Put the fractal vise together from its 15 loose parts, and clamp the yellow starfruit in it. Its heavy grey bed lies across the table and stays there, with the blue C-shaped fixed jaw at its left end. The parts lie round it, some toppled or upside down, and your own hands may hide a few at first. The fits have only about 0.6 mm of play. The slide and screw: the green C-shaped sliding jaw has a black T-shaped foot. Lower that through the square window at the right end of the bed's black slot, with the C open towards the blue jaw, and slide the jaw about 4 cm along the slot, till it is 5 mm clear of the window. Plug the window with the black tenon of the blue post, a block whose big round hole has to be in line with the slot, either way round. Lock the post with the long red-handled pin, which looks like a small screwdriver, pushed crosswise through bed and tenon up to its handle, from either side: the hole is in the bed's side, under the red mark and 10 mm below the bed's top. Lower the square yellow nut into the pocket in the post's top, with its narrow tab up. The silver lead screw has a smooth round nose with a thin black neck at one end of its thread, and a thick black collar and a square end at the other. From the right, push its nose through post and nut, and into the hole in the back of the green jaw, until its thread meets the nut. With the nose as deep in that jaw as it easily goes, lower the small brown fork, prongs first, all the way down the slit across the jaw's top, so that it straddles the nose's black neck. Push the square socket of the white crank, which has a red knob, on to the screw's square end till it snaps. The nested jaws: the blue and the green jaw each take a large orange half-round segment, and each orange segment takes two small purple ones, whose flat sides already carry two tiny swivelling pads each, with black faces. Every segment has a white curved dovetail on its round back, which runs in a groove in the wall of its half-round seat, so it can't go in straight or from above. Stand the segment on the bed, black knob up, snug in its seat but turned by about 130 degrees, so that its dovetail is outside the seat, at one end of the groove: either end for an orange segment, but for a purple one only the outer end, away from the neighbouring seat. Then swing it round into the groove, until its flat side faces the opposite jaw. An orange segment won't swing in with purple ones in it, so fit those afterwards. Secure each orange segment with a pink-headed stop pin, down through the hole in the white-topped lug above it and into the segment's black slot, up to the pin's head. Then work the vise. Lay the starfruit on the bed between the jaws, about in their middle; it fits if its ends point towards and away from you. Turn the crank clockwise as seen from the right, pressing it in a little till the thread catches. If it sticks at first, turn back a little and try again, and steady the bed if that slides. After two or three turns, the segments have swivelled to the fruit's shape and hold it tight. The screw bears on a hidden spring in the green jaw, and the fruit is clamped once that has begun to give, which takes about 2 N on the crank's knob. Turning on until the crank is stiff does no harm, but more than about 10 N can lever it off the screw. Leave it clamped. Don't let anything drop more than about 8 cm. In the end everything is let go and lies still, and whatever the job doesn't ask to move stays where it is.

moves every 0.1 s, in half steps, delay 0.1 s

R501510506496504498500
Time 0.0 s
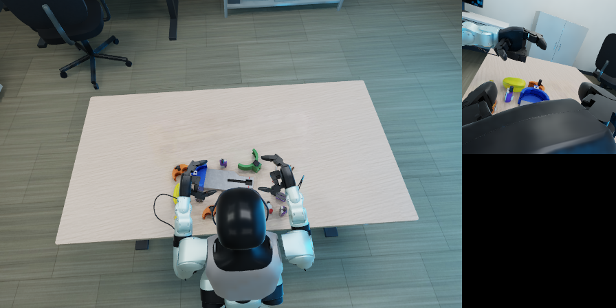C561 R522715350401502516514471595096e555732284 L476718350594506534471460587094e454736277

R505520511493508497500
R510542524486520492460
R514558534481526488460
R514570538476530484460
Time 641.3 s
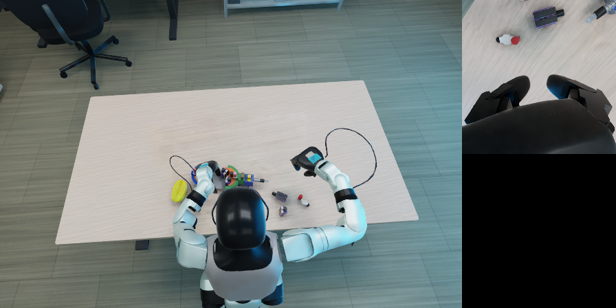C561 R565731359499600500426499567021e584695300 L480759361538585463510536593085e454723312

L512498504
L509498504
L511498503
L515498502
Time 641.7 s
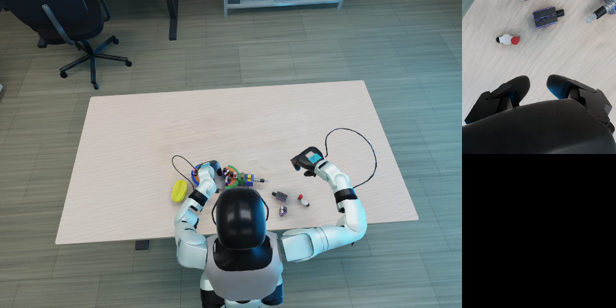C561 R565731359499600500426499567021e584695300 L482759361538585463508536593085e455723313

L520498502
L517498501
L514498500
L513496499
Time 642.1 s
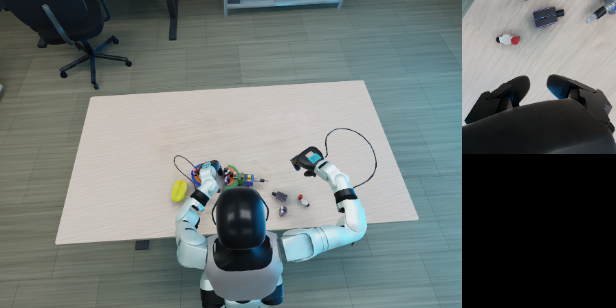C561 R565731359499600500426499567021e584695300 L483759361538585464507536593085e456723313

L506496499
L500496500
L497496499
L497496495
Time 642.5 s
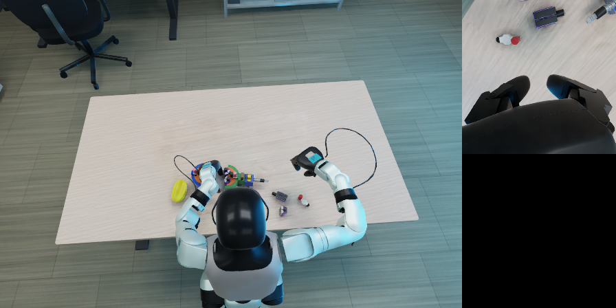C561 R565731359499600500426499567021e584695300 L483759361537586464508536593085e456723313

L497498488
L498498485
L503498486
L507498489
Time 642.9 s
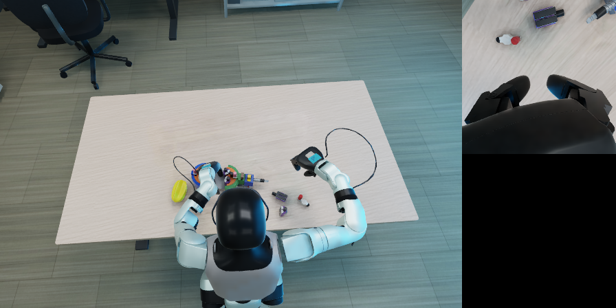C561 R565731359499600500426499567021e584695300 L482759359538585463509536593085e455724312

L508500490
L511500495
L514500500
L515500505
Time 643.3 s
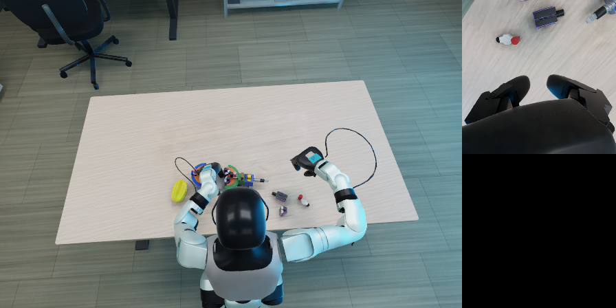C561 R565731359499600500426499567021e584695300 L483759358538585464508536593085e455724312

L512500509
L510498513
L510498513
L512498512
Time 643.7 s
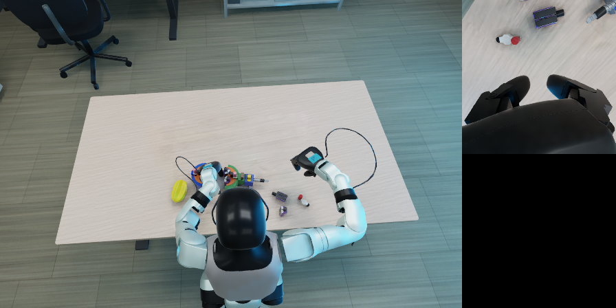C561 R565731359499600500426499567021e584695300 L483759360537586464507536593085e456724313

L513496513
L515496512
L516496514
L517496513
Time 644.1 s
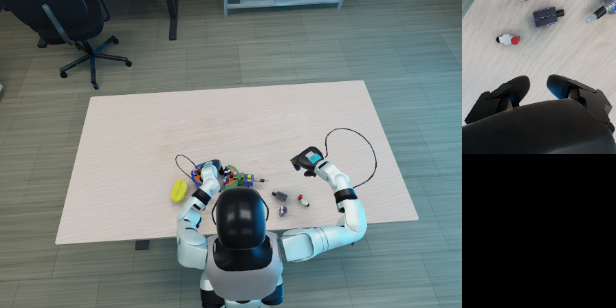C561 R565731359499600500426499567021e584695300 L484759362537586464507536593085e458723314

L517496513
L519496512
L516496511
L514496508
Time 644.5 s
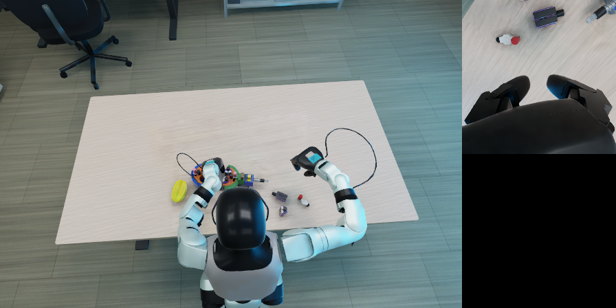C561 R565731359499600500426499567021e584695300 L485759364537586464507536593085e460722316

L514496503
L511496503
L508496502
L507496500
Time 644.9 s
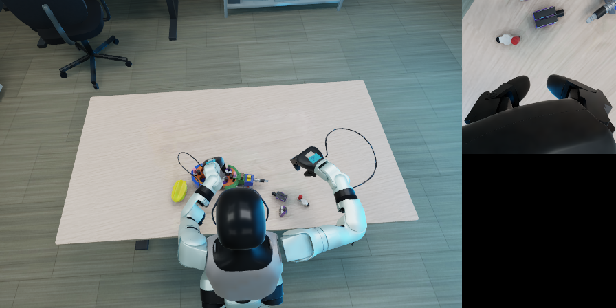C561 R565731359499600500426499567021e584695300 L486759365537586464507536593085e461721317

L507496500
L507496500
L507496500
L506498499
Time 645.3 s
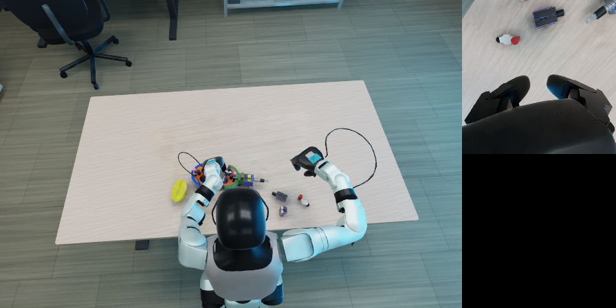C561 R565731359499600500426499567021e584695300 L487759365537586464508536593085e461721317

L504498500
hold
hold
hold
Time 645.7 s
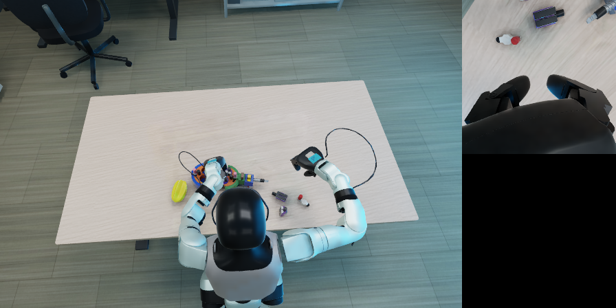C561 R565731359499600500426499567021e584695300 L487758365537586464509535593085e461721317

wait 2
L493502500
L487502501
L483502503
L480502503
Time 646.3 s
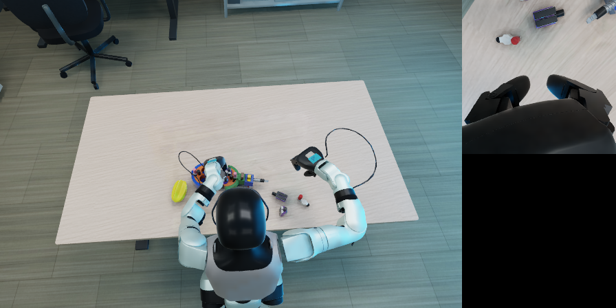C561 R565731359499600500426499567021e584695300 L487758365537586463510535593085e461721317

L478504499
L476504496
L477502493
L481500495
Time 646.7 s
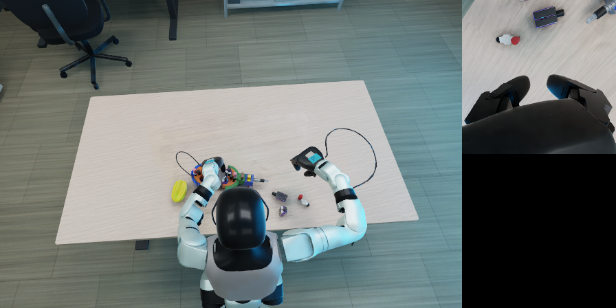C561 R565731359499600500426499567021e584695300 L485759365537585463510536593085e459721316

L482500494
L485500491
L483500487
L483500487
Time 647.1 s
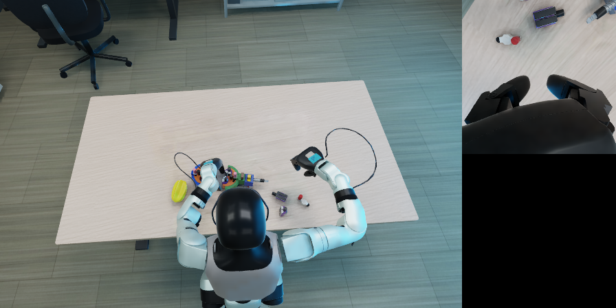C561 R565731359499600500426499567021e584695300 L484759363537585462511536592085e457722315

L483500487504496502500
L484502493503496505500
L489502493503496505500
L491502489
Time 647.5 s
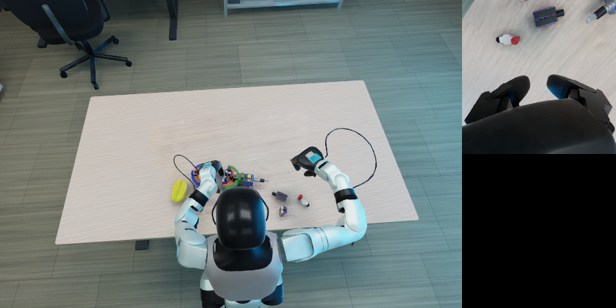C561 R565731359499600500426499567021e584695300 L483758361538585463511536593085e455723313

L492502486
L490502487
L495502491
L500502493
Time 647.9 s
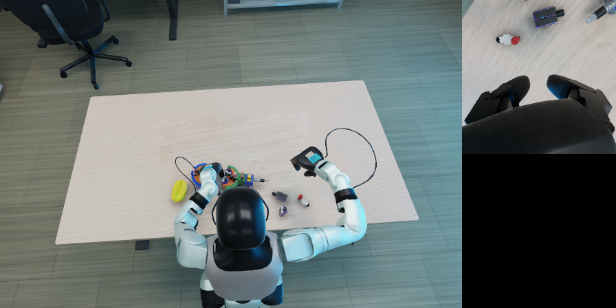C561 R565731359499600500426499567021e584695300 L484759358537585463511536593085e455724311

L501502494
L504502500
L501502506
L500502507
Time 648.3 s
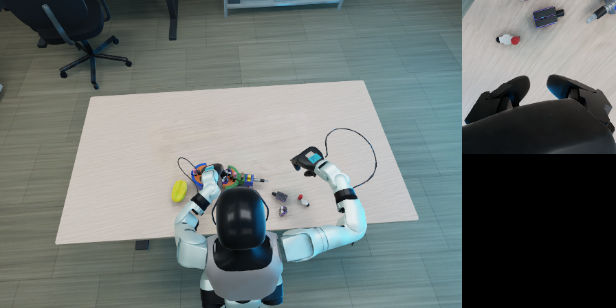C561 R565731359499600500426499567021e584695300 L485758357537585463510536593085e456725311

L499502510
L501502513
L501502516
L501500516
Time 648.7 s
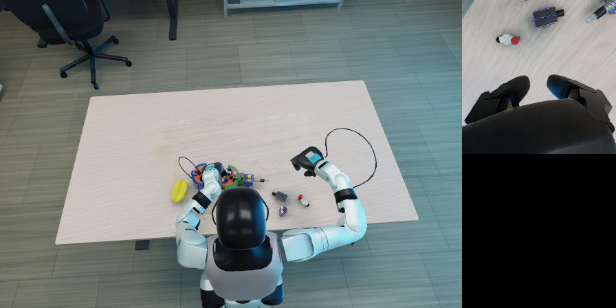C561 R565731359499600500426499567021e584695300 L486758359536586463509536593085e457724313

L501500516
L502500518
L503500517
L503500517
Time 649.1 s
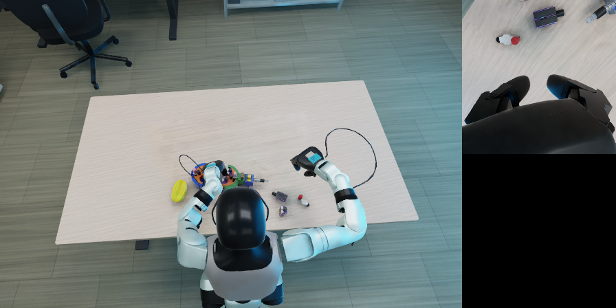C561 R565731359499600500426499567021e584695300 L487759361536586463509536593085e459723314

L504500514
L504500514
L501500509
L499500506
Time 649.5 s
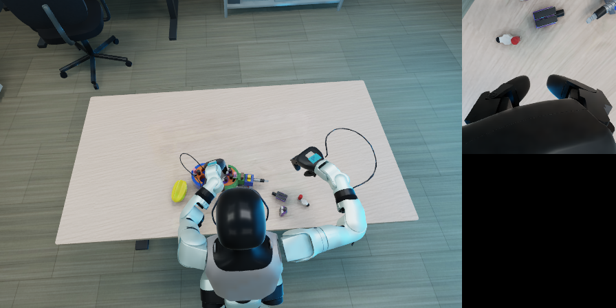C561 R565731359499600500426499567021e584695300 L488759363536586463509536593085e460722315

hold
hold
hold
hold
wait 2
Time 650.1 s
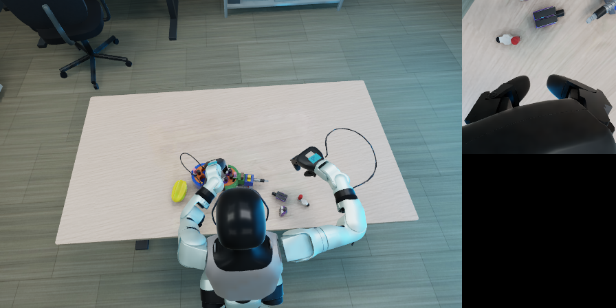C561 R565731359499600500426499567021e584695300 L488759363536586464509536593085e461722316

hold
hold
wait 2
R497506499499504498500 L496502498
R494510499498510497500 L494502494
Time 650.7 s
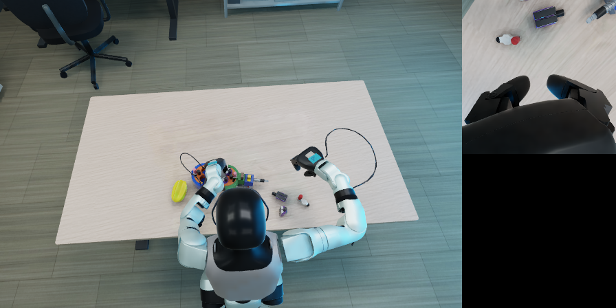C561 R565731359499600500426499567021e584695299 L488759363536586464509535593085e460722316

R489518497497520495500 L493500488
R483524496496528493500 L491500485
R479528497496534493511 L487500487
R477530498497538492511 L484502493
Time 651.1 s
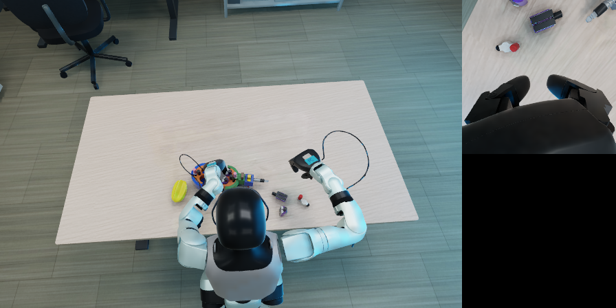C561 R562734358501600497435503576021e584697299 L487758362537586465509535593085e459723314

R479532497496538490509 L483496499
R480532494494538490507 L482488504
R482532494495538489506 L482472504
R480532494495538489505 L484458505
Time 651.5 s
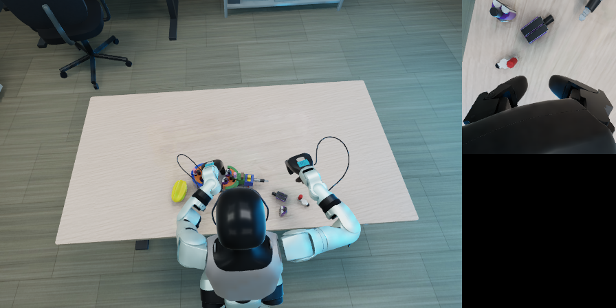C561 R558740357503600492453508588026e582703300 L485757361536586464509535593085e457723314

R482532494495538489505 L467452497505498497500
R482530494495538489505 L448452488510496496500
R485526495498532489505 L435456479516496495500
R485524495498528489500 L430460475516496495500
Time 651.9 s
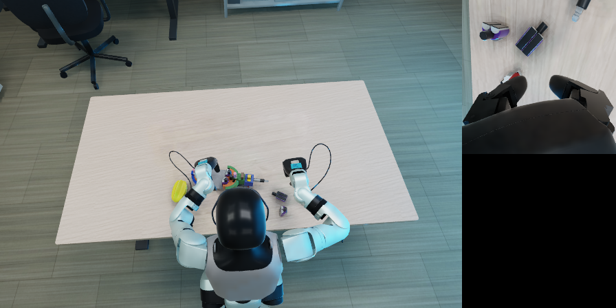C561 R554745356505599487475514596027e577709303 L478750361538587467508532594085e450721312

R488522496499524491500 L430462475516496492500
R492516498500518493500 L450470484513498494500
R491516496500516493500 L448468485513498494500
R489514497500516493500 L439468481514496496500
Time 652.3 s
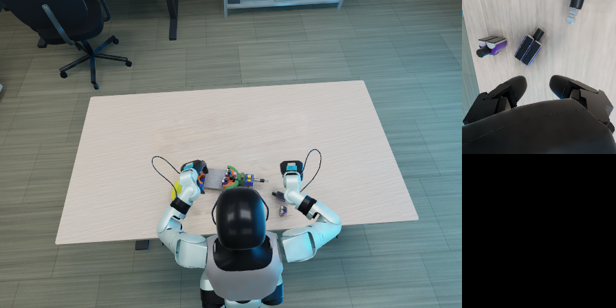C561 R552749355507598484489517598028e573713306 L467745356541588474508525597085e441721304

R485518498500520493500 L423466477516494495500
R492514498500514493500 L447470486514496496500
R489514497500516493500 L444468485516498495500
R487516498499518491500 L436466481516498495500
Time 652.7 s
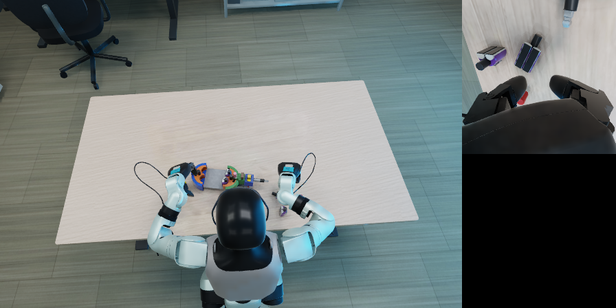C561 R550751354507598481501519598028e569716309 L457741352544588481506518598085e435720296

R480518498500520493500 L420464474516496495500
R489514497500514493500 L442466486514496496500
R489516497500516493500 L442466486515496498500
R486516497500518493500 L438470484514496496500
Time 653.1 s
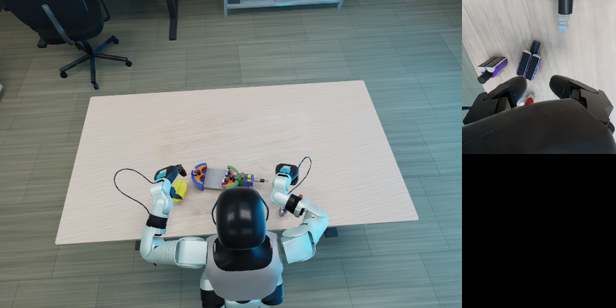C561 R548754353507597478513520597028e564718311 L447737349546588489505510599085e431718288

R482518497500518493500 L431470479512494497500
R490510499500510493500 L450474488511496498500
R487516498499516491500 L459478490509496499500
R482520497499520491500e452524499 L462482488509498499500
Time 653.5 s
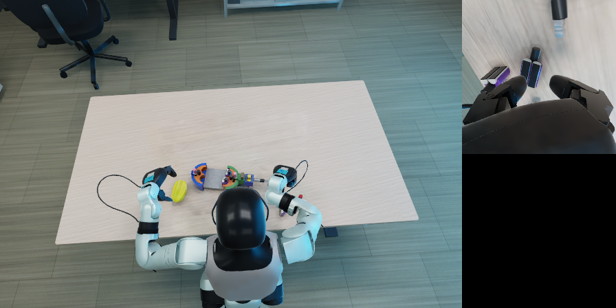C561 R546757353507597476525522594028e559719313 L439733346549587495504503600085e429717283

R480520498499520491500e447528495 L462484488506496499500
R488514500501518490500 L474488492
R493510504501516490500 L483492496
R489512502502514492500 L491498496
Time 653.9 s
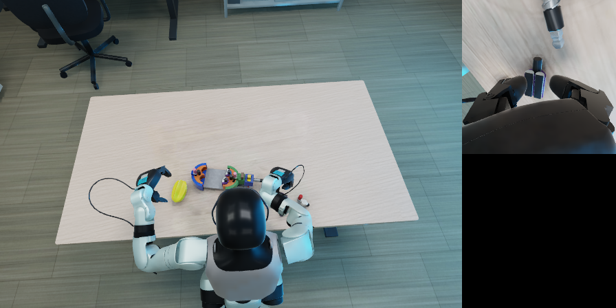C561 R543760352506596472538524589028e552722314 L435731345550587499503499600085e429716281

R487510501500512493500 L491498496
R489506502503508493500 L491500496
R489506502503506493500e468510494 L491500496
R488506503503508493500e465510493 L493500497
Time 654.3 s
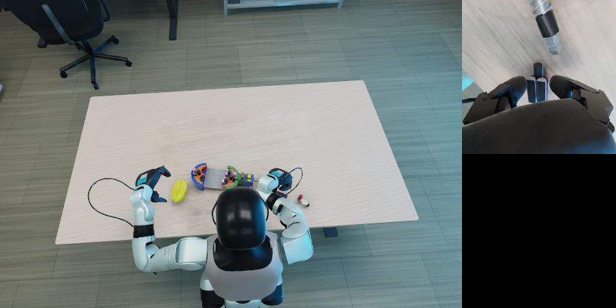C561 R541763351504595470548524584028e547723314 L434731345550587499503500600085e429716281

R489504502500504493500 L496498498
R498498504502500492500
R494494506504494495500
R490494506505492497500
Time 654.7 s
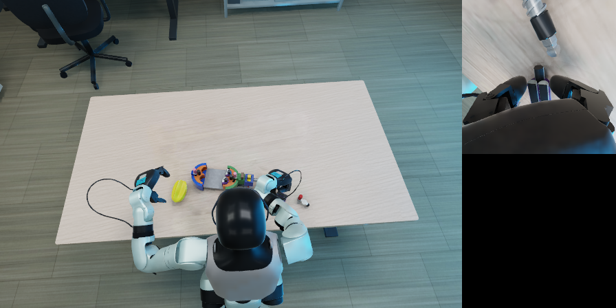C561 R541764351504595469553525581028e543724314 L433731345549587499502500600085e429716281

R490494506505492497500
R490496506504492495500
R491496505504492495500
R495498503
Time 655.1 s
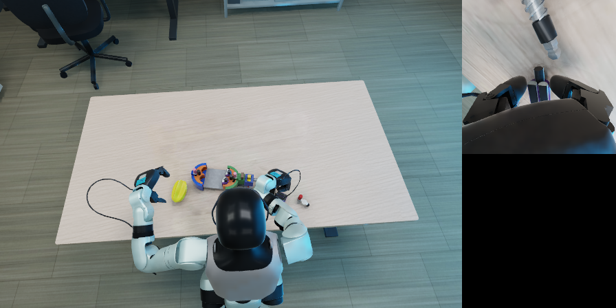C561 R540764351505595470552523582028e543724314 L433731345549587499502500600085e429716281

hold
hold
hold
hold
